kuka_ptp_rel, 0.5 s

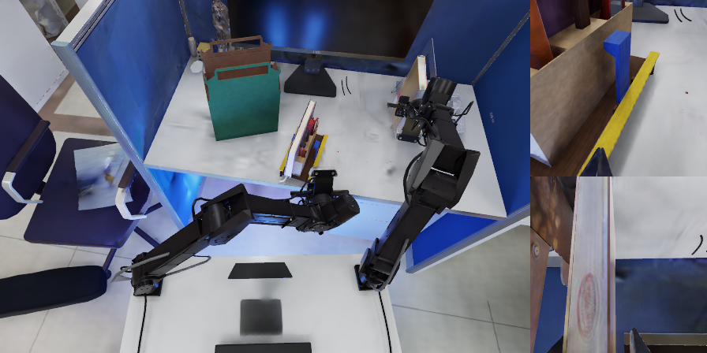R joints -25 106 83 -15 -8 175, 499 -490 151, 74 -18 -64, 24 97 1, 34. L joints -74 142 100 -1 -71 -39, 296 -179 63, 97 1 -26, 1 -100 -1, 0. Camera -164 0 858, 50 -2 -86, -3 -100 1

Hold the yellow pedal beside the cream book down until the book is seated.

R: PTP_REL {A1 -0.08, A2 0.24, A3 0.51, A4 -0.44, A5 0.12, A6 0.20}
R: GRIP(0.0)
L: PTP_REL {A1 0.02, A2 -0.31, A3 -0.72, A4 1.34, A5 0.28, A6 0.80}
L: GRIP(0.2)
